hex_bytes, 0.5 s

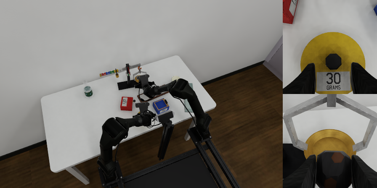R 6 1095 898, -20 48 85, 97 -1 24, 33. L 14 1089 605, -6 81 58, 99 0 10, 35. Camera 1181, 0 81 58, 100 0 0

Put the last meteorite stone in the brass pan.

8097ECA6A8038057F8C537FC8027FB8008008009FB
